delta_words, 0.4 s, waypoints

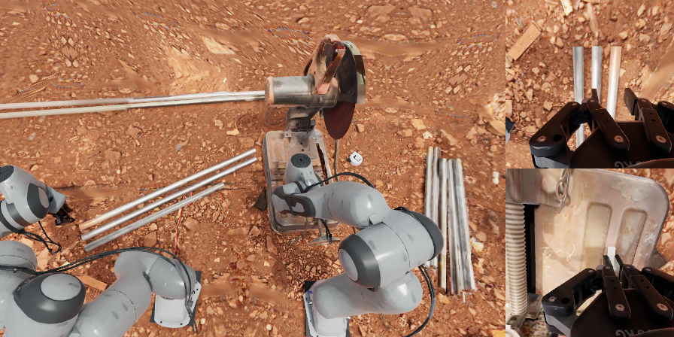R 181 1139 472, 0 100 -1, -97 0 -23, 9. L -686 1032 355, 0 100 0, -47 0 88, 41. Camera 1249, 2 87 48, 100 -2 0

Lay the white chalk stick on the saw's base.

R down 6 tipaway 0 close 9 L right 0 close 1
